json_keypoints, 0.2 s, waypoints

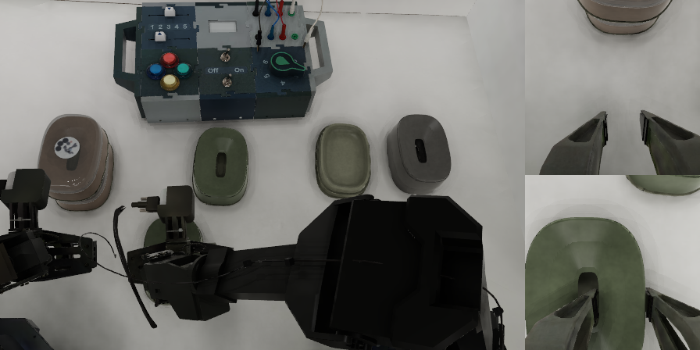R 176 46 23, 34 -9 -94, 0 -100 10, 38. L 178 238 75, 32 2 -95, 1 -100 -1, 26. Camera 4 -2 767, 39 -9 -92, -4 -100 8
{"right": {"points": [136.2, 56.8, 135.2, 176.4, 74.8, 19.9, 176.5, 17.2, 25.4]}, "left": {"points": [139.2, 236.6, 188.4, 178.3, 215.4, 74.6, 177.7, 261.5, 75.1]}}

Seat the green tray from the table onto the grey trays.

{"right": {"points": [136.2, 56.4, 136.6, 176.5, 69.7, 21.8, 176.6, 22.1, 26.3]}, "left": {"points": [139.3, 236.6, 188.5, 178.5, 215.9, 74.8, 177.8, 261.1, 75.3]}}
